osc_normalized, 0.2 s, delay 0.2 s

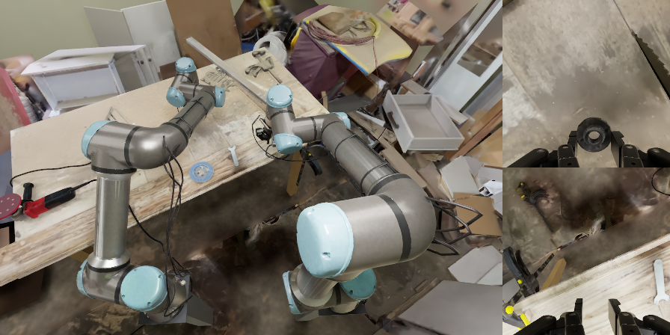R 522 -109 205, 25 0 -97, 0 100 0, 32. L 810 219 73, 10 -1 -100, 10 100 0, 40. Camera -143 -10 1034, 55 -1 -84, -4 -100 -2

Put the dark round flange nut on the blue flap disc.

[0.000, 0.000, 0.000, 0.000, 0.000, 0.000, 0.27, -0.346, -0.020, -0.009, 0.000, 0.000, 0.000, 1.00]
